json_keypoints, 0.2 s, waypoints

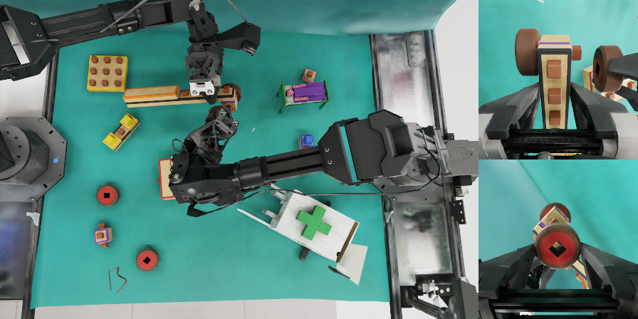R 69 2 150, 77 -28 -57, -35 57 -74, 51. L 135 14 129, -47 -17 -87, -88 8 46, 31. Camera -145 -12 826, 18 -5 -98, 0 -100 5
{"right": {"points": [-23.2, 34.7, 218.6, 81.8, -18.4, 176.0, 56.9, 21.8, 123.4]}, "left": {"points": [190.6, 34.8, 233.3, 112.1, 16.2, 140.9, 157.2, 12.0, 117.5]}}

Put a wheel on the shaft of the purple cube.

{"right": {"points": [-21.5, 34.7, 222.7, 76.4, -6.6, 164.9, 66.3, 10.3, 143.1]}, "left": {"points": [191.1, 34.5, 234.1, 126.3, 14.7, 134.6, 144.0, 13.0, 125.4]}}
